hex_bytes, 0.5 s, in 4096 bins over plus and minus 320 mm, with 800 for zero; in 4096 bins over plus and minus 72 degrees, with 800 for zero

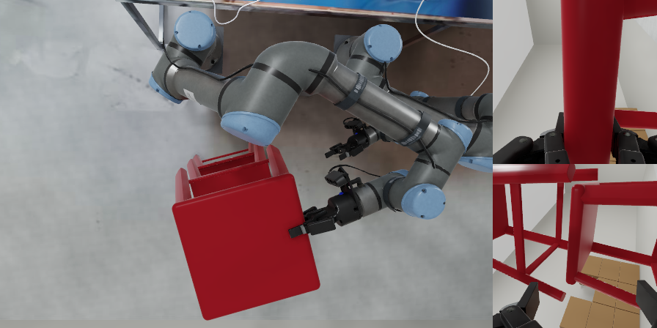R 448 1339 -97, -87 -27 -42, -31 95 2, 88. L 167 791 -235, -94 -4 -35, -4 100 -1, 38. Camera 1218, 7 99 -9, 100 -7 0

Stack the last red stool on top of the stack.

8008008008008008000017FF8AF7FA800800800FF6
